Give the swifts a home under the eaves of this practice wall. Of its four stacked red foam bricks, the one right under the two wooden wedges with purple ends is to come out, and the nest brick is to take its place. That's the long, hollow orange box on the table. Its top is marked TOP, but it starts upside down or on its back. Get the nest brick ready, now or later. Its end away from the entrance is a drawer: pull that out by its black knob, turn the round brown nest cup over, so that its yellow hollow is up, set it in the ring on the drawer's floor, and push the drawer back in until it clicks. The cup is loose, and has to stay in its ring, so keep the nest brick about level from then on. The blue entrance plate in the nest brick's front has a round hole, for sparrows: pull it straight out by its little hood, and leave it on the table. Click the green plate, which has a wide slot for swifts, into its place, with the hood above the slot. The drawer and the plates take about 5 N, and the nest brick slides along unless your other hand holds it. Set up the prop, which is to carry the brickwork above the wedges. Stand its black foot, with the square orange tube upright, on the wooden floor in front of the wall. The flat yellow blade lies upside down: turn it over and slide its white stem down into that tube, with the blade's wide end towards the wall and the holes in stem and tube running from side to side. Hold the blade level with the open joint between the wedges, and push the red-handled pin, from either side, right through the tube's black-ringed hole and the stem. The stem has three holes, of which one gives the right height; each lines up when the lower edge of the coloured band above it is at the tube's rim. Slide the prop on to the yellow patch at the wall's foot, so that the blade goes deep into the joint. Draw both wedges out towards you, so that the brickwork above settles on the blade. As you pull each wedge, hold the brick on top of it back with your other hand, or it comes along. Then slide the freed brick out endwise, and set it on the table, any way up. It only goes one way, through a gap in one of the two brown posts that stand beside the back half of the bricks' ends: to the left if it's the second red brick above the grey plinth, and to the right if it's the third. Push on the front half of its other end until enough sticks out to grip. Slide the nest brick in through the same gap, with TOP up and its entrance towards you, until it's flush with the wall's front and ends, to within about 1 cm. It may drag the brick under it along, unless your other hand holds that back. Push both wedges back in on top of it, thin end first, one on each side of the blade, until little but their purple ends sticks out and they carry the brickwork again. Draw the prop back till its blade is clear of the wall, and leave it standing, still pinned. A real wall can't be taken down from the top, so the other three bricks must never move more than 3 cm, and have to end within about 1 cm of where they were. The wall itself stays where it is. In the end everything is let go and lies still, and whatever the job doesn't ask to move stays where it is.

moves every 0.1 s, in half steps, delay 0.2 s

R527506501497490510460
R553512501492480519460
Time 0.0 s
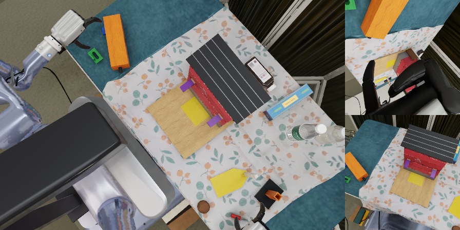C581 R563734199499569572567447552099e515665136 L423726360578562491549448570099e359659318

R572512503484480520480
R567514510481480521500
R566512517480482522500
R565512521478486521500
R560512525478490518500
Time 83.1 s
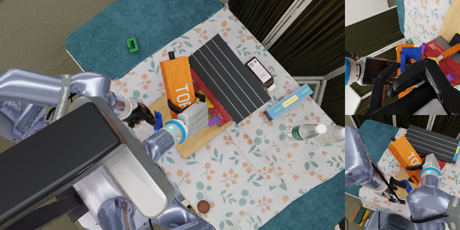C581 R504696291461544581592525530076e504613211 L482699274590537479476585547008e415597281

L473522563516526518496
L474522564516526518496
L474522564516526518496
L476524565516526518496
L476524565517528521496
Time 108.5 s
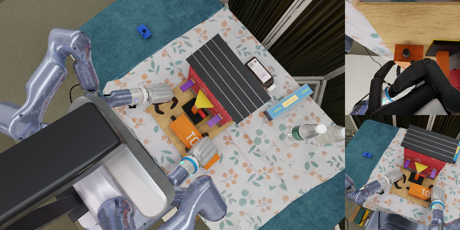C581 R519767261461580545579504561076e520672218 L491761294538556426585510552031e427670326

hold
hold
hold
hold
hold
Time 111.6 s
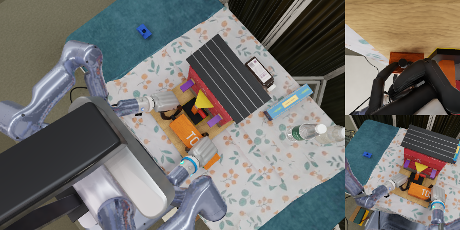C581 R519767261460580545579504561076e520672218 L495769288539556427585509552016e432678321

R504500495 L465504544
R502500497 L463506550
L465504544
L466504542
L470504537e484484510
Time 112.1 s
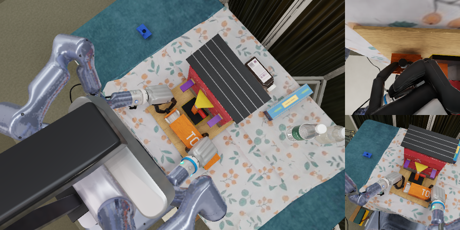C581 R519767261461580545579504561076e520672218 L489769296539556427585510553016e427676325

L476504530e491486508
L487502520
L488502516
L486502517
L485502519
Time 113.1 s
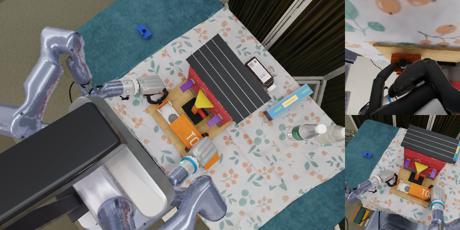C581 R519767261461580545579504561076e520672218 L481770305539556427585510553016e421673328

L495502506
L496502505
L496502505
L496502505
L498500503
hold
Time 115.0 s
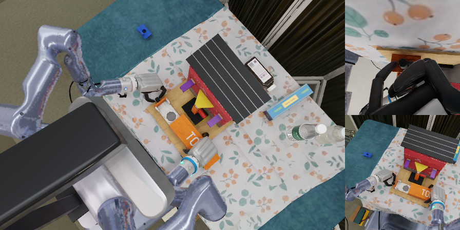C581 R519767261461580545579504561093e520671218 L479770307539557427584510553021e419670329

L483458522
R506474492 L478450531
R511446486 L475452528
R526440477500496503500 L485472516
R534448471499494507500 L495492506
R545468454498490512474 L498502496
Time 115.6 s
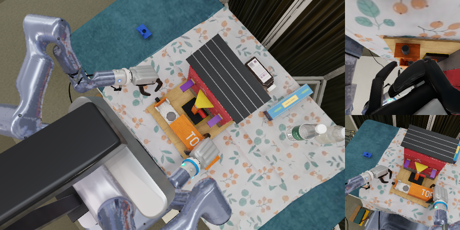C581 R521759259459579545578505562093e524664214 L475760313539557428584509553021e415662331

R547482445499486514474
R538492446497490510489
R532496444498490509500
R530500437501486508500
R536504423499486507500
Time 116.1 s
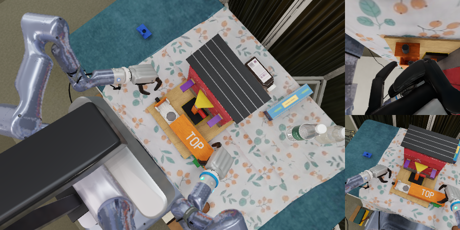C581 R530753248447574541570512570071e531649197 L475760313539557427584510553021e415661332

R524506422499488504500
R515508420500488500500
R510510421501488498500
R508506448500494497500
R500508449498496496500
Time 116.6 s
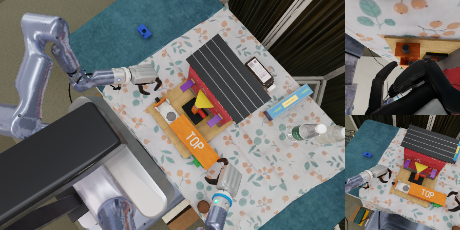C581 R536754229440572535562513578071e533647177 L475760313539557427584510553021e415661332

R495510439501494493500
R494518421499494492500
R496512451499496494500
R489512453499498492500
R484514443498496486500
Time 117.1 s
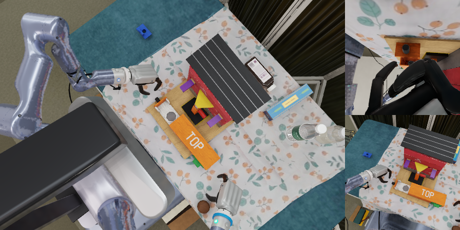C581 R535757217443575533559510580071e532650167 L475760313539557427584510553021e415661332

R479522430497498488500
R485514455499500492500
R485512465498502493500
R484510469499500492500
R479512468498502493500
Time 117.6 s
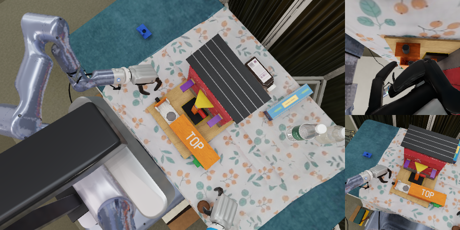C581 R532759205451582530557504582071e530656159 L475760313539557427584510553021e415661332

R486510473498502493500
R486508479499502494500
R488506483
R490506484500500497500
R494506485498500496500
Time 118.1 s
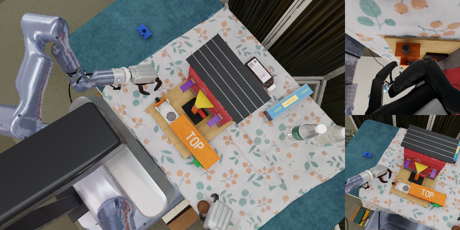C581 R529762199456585530558501581071e528660154 L475760313539557427584510553021e415661332

R493506484498502496500
R491506485
R493504489
R497502495
hold
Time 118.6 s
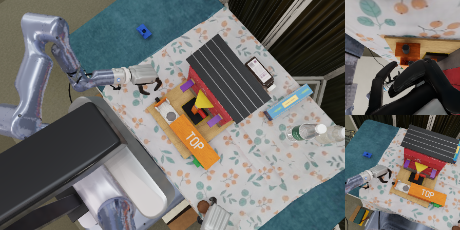C581 R528763196459586529558500581071e527663152 L475760313539557427584510553021e415661332

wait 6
R500520500
R500534500
R498534499
R501528498
R501524498
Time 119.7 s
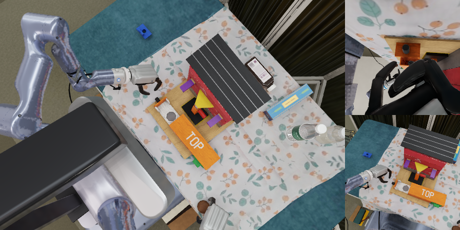C581 R527768196459586529558500581071e526667152 L475760313539557427584510553021e415661332

R502520501
R500518500
R503512500
R501512498
R502512501
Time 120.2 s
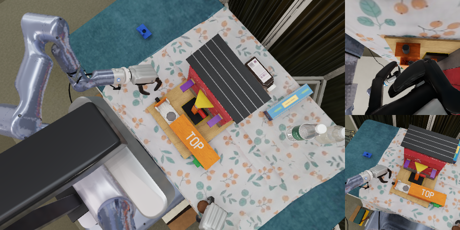C581 R527772196459586529558500581071e525672152 L475760313539557427584510553021e415661332

R500514500
R502510501
R503504500498500499460
R503500500500500497460
R502500501500500500460
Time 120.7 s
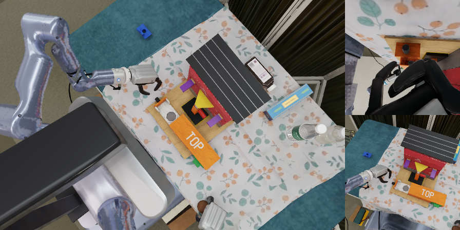C581 R527775196459587529558500582049e525674152 L475760313539557427584510553021e415661332

R502500501502500501460
R502500501500500500460
hold
hold
hold
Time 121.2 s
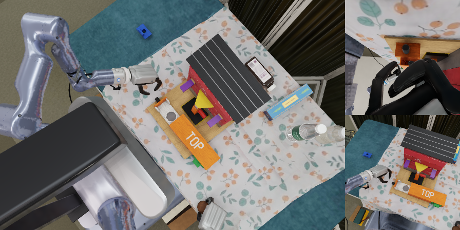C581 R527775196459587529558500582049e525673151 L475760313539557427584510553021e415661332

hold
R502470501 L515472484498504486540
R500442503 L530444465500508472540
R499438514508500509490 L539430457499510466526
R494446523512502517490 L539428457499510466512
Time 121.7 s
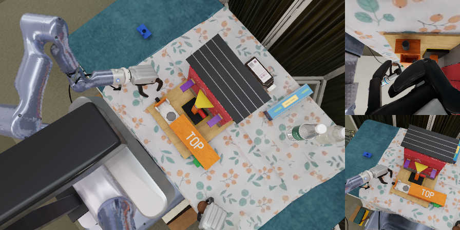C581 R527769196459587529558500581049e526670152 L478755310542553426586502550055e413662332

R495456529511500522490 L537434460498510468507
R491464534514500524490 L533440462498510470505
R496476525510498516490 L523456475499506479500
R493476525511498519490 L524454476499506479500
R492472532514500524490 L529448470500508474500
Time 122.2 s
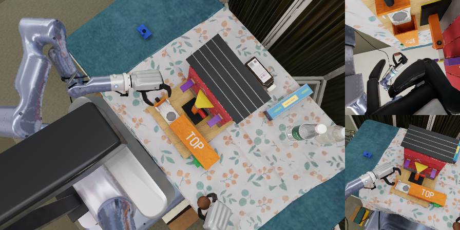C581 R526758204445573540560501580049e528659155 L486740300548540422588480544062e411666332

R494478526512498517490 L526454474500506477500
R493478525512498517490 L524456476499506479500
R492472532512500523490 L528448471499506476500
R495476529509500517490 L527454473499506479500
R495476529512500517490 L525454472500508477500
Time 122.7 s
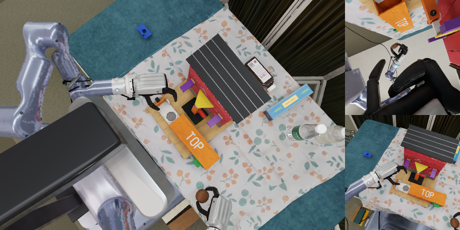C581 R524751211432554549561504579050e530655158 L492728293550529419585463539062e412670331

R491472534515500522490 L529448470500508474500
R492478529512498517490 L525454472497506478500
R492476529513498518490 L524454473497506478500
R491472534516500525490 L529448470500508474500
R492476529512500517490 L526454474500508477500
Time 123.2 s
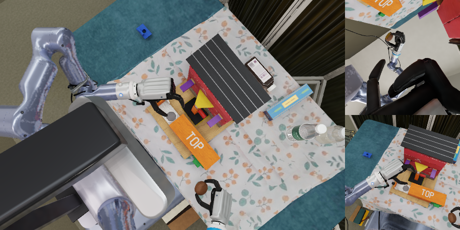C581 R522744220423532556561507579050e531655161 L499715285550517415577446534063e416675329

R491476531512500517490 L524454473499506479500
R490472535517500524490 L528448468500506474500
R492476529513498518490 L524454470500508477500
R491474534514500521490 L513478487499504489500
R489466542519502528490 L504494498
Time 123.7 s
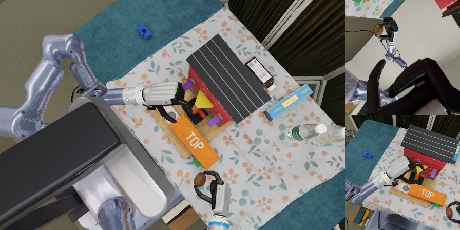C581 R521738227420512559560509579050e532657164 L505705278547508412568433530063e420679327

R487462548520500529490
R487462546520500529490
R488462547522500530490
R485462547521500532490
R485462547520500529490
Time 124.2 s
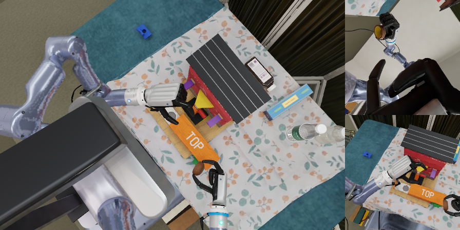C581 R519728238423479560559512580050e532661167 L506704278547507412567433530063e421679326

R488460547522502530490
R488462547521502532490
R488462547521502532490
R488462547521502532490
R488462547521502532490
